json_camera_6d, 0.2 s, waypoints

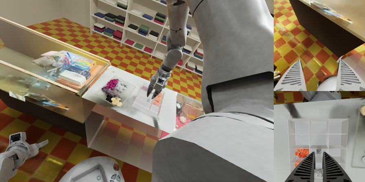R 95 36 773, -27 66 70, -90 -43 5, 25. L -607 323 647, -47 22 85, 84 -18 51, 119. Base. Head -34 52. Camera 586, 28 -66 -70
{"right": {"position": [0.095, 0.036, 0.773], "rotation": [-0.334, 0.618, -0.712, -0.902, -0.429, 0.051], "gripper": 0.025}, "left": {"position": [-0.607, 0.323, 0.647], "rotation": [-0.270, -0.957, 0.102, 0.839, -0.182, 0.513], "gripper": 0.119}, "base": [0.000, 0.000, 0.000], "head": [-0.589, 0.899]}

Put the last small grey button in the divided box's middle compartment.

{"right": {"position": [0.095, 0.036, 0.773], "rotation": [-0.334, 0.618, -0.712, -0.902, -0.429, 0.051], "gripper": 0.030}, "left": {"position": [-0.607, 0.323, 0.647], "rotation": [-0.270, -0.958, 0.101, 0.839, -0.182, 0.513], "gripper": 0.119}, "base": [0.000, 0.000, 0.000], "head": [-0.589, 0.899]}
